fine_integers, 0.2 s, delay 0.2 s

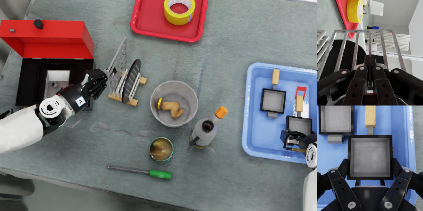R 473 -419 58, 53 3 -84, 6 -100 0, 76. L 509 175 168, 82 -55 -16, 17 -3 98, 5. Camera 156 -42 1052, 30 6 -95, 21 -98 0
47338,-41916,5803,-29983,-931,-8703,7610,50913,17455,16839,15367,8950,6680,502

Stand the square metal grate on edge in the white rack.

47338,-41916,5803,-29983,-943,-8699,3504,50848,17506,15699,15401,8933,6670,0
